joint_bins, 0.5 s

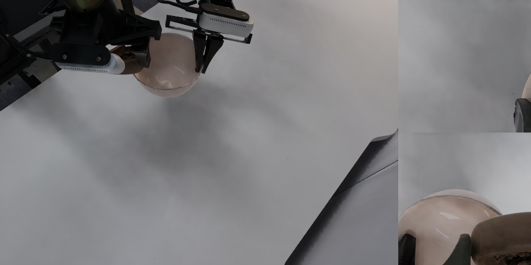R joints 22 95 -69 5 63 77, 294 -172 184, 0 14 -99, -84 -54 -8, 76. L joints -36 122 -80 -44 28 46, 366 -48 113, 20 -55 -81, -74 -63 24, 4. Camera 611 -330 545, -30 34 -89, 75 66 0

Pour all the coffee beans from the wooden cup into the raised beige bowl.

136 127 125 116 128 141 91 122 121 129 134 125 118 0
